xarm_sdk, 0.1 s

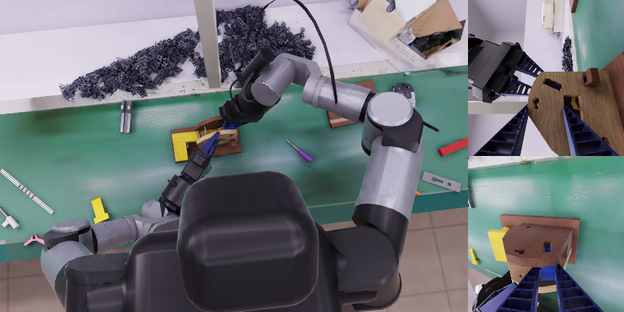R 383 -34 110, -2 42 -91, 4 -91 -42, 23. L 352 4 109, 74 -67 1, 0 -1 -100, 49. Camera 82 -11 1159, 20 -2 -98, -11 -99 0
right.set_servo_cartesian([382.5, -33.7, 110.0, -155.3, 0.0, 2.4])
right.set_gripper_position(191)
left.set_servo_cartesian([351.8, 4.0, 109.3, -89.7, -0.5, -132.3])
left.set_gripper_position(402)

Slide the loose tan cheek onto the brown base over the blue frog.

right.set_servo_cartesian([382.5, -33.9, 109.8, -155.2, 0.0, 2.4])
right.set_gripper_position(0)
left.set_servo_cartesian([352.2, 4.2, 109.3, -89.8, -0.4, -132.4])
left.set_gripper_position(61)
